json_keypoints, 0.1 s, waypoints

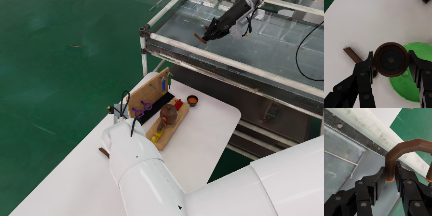R 562 -314 313, 50 44 -75, 43 63 65, 12. L 554 263 166, 48 -25 -84, -65 -74 -15, 40. Camera 135 486 928, 40 -46 -79, -75 -66 0
{"right": {"points": [502.7, -366.7, 402.7, 555.7, -324.5, 302.3, 569.2, -304.5, 323.0]}, "left": {"points": [496.9, 293.2, 266.7, 534.9, 241.2, 161.2, 574.0, 285.5, 170.4]}}

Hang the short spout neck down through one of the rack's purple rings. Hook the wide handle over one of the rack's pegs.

{"right": {"points": [508.2, -329.6, 409.6, 561.7, -279.2, 313.5, 577.9, -265.5, 334.3]}, "left": {"points": [499.3, 285.6, 270.1, 542.0, 231.1, 168.0, 571.7, 280.5, 170.3]}}
